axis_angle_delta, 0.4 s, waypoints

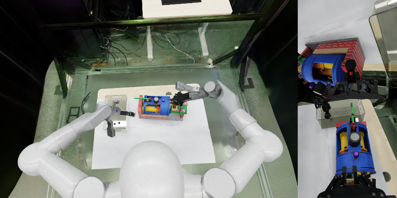R 487 -146 234, 10 76 -65, 99 -13 0, 13. L 446 119 180, 24 -48 -84, 44 83 -34, 16. Camera 30 4 1229, 43 -1 -90, -6 -100 -2

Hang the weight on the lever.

right position: 0.0 0.0 0.0; rotation: 0.22 0.86 0.47 0.1; gripper: 1.2
left position: 2.9 0.1 1.2; rotation: 0.22 -0.25 -0.94 27.3; gripper: 0.0
